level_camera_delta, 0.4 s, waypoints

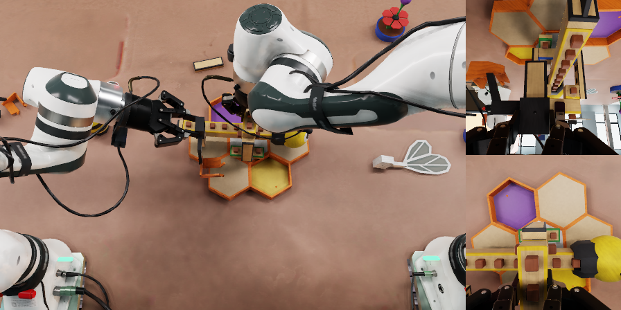R 29 846 425, -1 100 0, 100 1 -6, 32. L -104 813 384, 86 50 -1, 0 1 100, 38. Camera 1042, -1 93 36, 100 2 0

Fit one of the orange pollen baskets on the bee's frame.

R500500500500500500468 L546554489502507499462
